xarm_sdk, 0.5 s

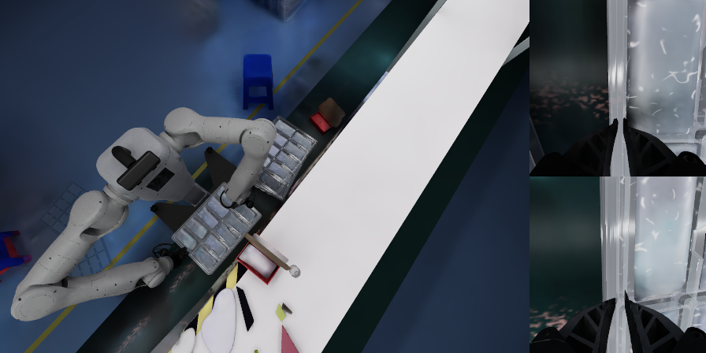R 211 -246 50, 4 29 -96, 3 96 29, 13. L 259 161 56, 0 2 -100, -3 -100 -2, 10. Camera 468 90 1224, -17 21 -96, 77 64 0
right.set_servo_cartesian([211.2, -246.0, 49.8, 163.1, 1.6, 178.0])
right.set_gripper_position(136)
left.set_servo_cartesian([259.4, 160.6, 55.8, -178.7, -0.1, -1.8])
left.set_gripper_position(106)

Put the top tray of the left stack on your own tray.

right.set_servo_cartesian([212.4, -246.8, 45.8, 163.3, 1.8, 178.2])
right.set_gripper_position(0)
left.set_servo_cartesian([260.7, 160.5, 50.7, -178.4, -0.2, -1.8])
left.set_gripper_position(0)
